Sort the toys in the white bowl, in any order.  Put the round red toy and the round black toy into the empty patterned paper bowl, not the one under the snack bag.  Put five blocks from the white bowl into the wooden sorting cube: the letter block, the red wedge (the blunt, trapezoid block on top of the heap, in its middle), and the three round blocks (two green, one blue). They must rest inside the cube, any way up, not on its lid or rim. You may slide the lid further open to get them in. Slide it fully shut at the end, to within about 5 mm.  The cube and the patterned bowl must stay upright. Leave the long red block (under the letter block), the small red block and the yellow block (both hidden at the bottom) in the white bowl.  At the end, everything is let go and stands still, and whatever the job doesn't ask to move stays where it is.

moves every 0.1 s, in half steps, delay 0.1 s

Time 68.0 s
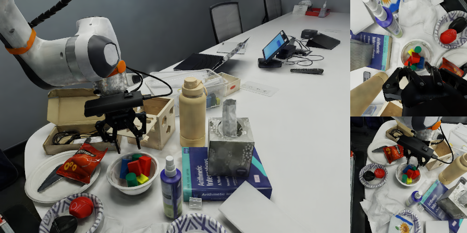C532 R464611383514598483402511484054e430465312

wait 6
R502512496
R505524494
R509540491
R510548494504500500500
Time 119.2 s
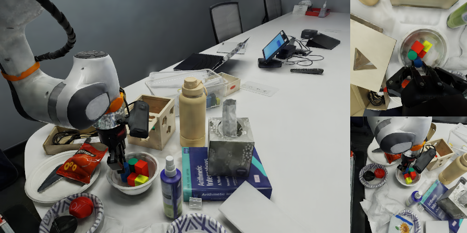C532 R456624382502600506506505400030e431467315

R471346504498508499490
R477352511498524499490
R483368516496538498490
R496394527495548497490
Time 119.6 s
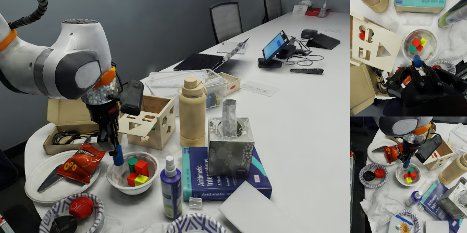C532 R453605383501600505498505400030e425463299

R508414538492554498490
R519438547491556500490
R529452554489558499490
R532466558488558501490
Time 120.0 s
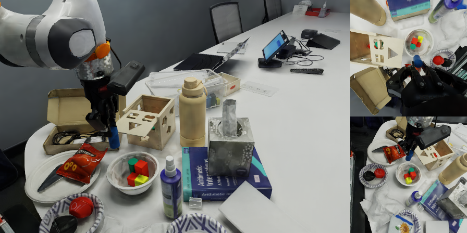C532 R453595388502600504472504404030e422462294

R533478563488558501490
R533486565487558503490
R533492565487558503490
R532492567489558504490
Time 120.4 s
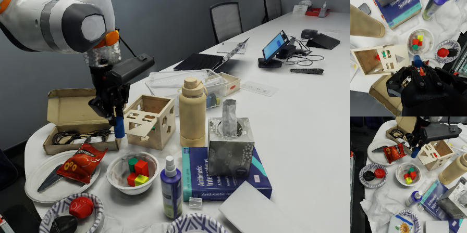C532 R457592395501600501446501416030e424463299

R530492566489558504490
R530492566488558505490
R528490565490558506490
R525490566490560506490
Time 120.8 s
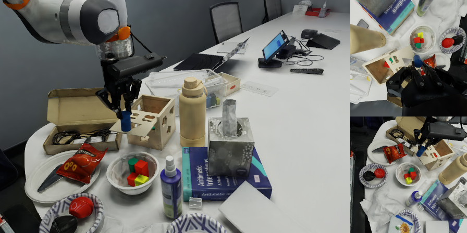C532 R461592402498600498425498433030e428464307

R523492567492560507490
R523492567492560507490
R523492567492560507490
R524492565493560510490
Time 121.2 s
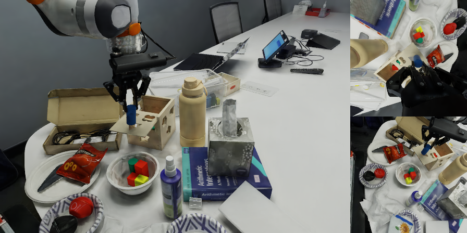C532 R464591410495600498410495457030e431466314

R525490566493560510490
R527490567493560510490
R529492568494560508490
R527492571494558508490
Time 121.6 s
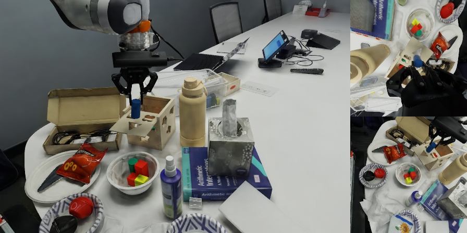C532 R468590418491600500402491484030e435468320

R526494573494558508490
R526494573494556508490
R525494568494550508490
R521494562495544506490
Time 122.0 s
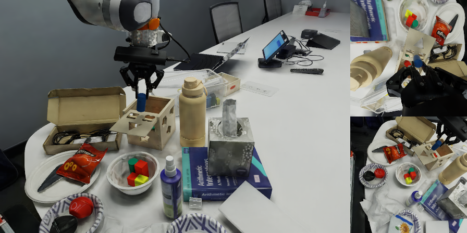C532 R471590427488599503401487510030e438471326

R514494545495530506490
R510494538496524504490
R508494533494520504490
R509492531494520504490
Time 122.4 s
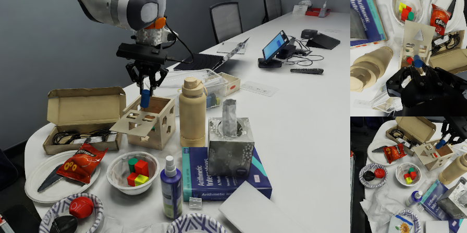C532 R474590432486599505404486523030e440473329

R507492530494518504490
R508494529496516504490
R506494528496516504490
R506496528494516504490
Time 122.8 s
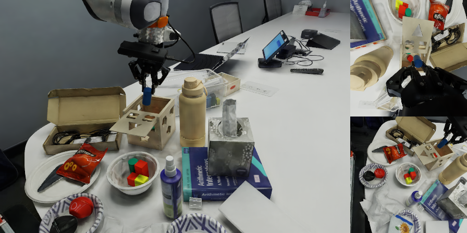C532 R475590435486599506406484529030e441475331

R505494522494514504490
R502494519495510502490
R500494513495506502490
R497494510495504502490
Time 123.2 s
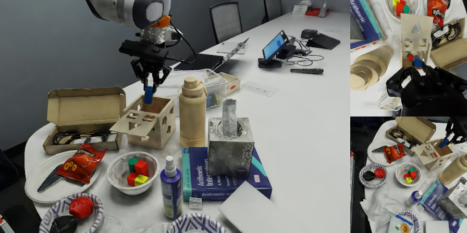C532 R476590437485599507407484532030e441475332

R498494508495504502490
R498496508495504502490
R498496508495504502490
R498498508
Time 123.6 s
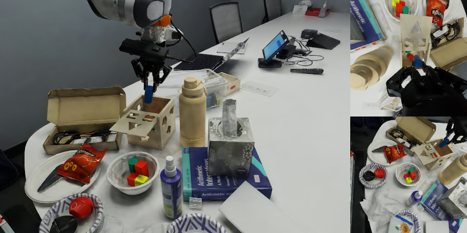C532 R476589437485599506407484534030e441476333

R497500505
hold
hold
hold
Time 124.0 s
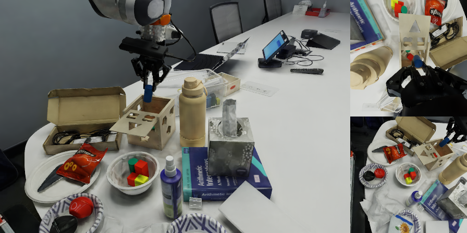C532 R475589439484599504408484535030e441477334

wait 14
R496512500
R494526504
R489550504
R488572507
R487590513
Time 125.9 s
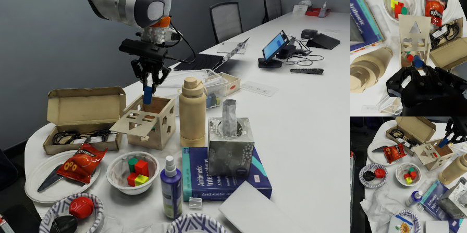C532 R474592437484599503408484535030e442477335

R488600519
R493580519
R493572519
R496562518
